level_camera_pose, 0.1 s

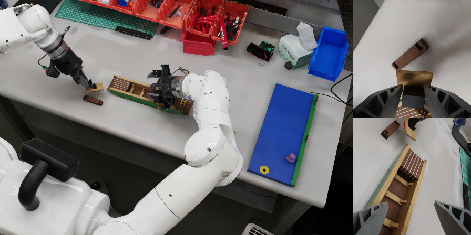R -91 1093 775, -65 61 45, -4 -62 78, 53. L -316 1108 798, 42 90 -15, -37 32 87, 24. Camera 1181, 0 86 51, 100 0 0
R477773444435561545496438578053 L421777449542590485463532587024

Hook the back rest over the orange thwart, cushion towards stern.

R476771443437561548486430570052 L424775450543590491449532580000
